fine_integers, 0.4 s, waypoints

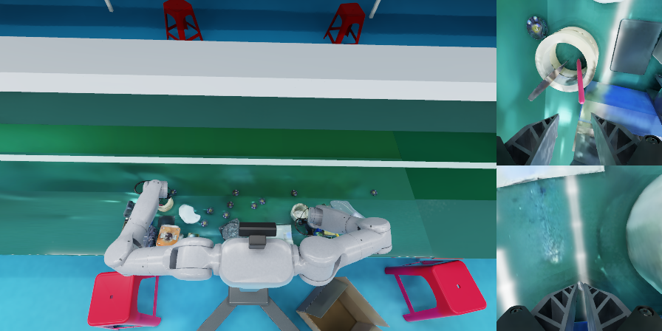R 243 -323 13, 0 0 -100, 99 -14 0, 5. L 352 520 168, 16 34 -93, -97 -10 -20, 30. Camera -119 41 1436, 48 -2 -88, 0 -100 2
24340,-32305,1276,23672,20614,7,464,35236,51959,16764,-20862,18230,1426,2973

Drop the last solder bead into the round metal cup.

24031,-32392,7358,23675,20633,-34,0,35236,51975,16771,-20866,18223,1427,3012
